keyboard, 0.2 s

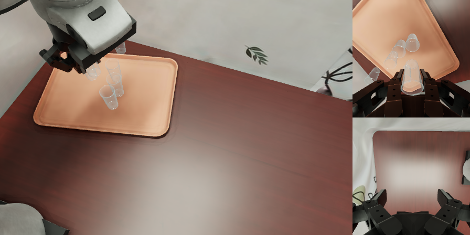R 400 178 107, 0 100 0, -34 0 -94, 85. L -169 365 322, -19 96 19, -69 1 -73, 28. Camera 494, -1 88 48, 100 1 0

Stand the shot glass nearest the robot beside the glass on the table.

L> d3 w13 k1 e8 l1 x1
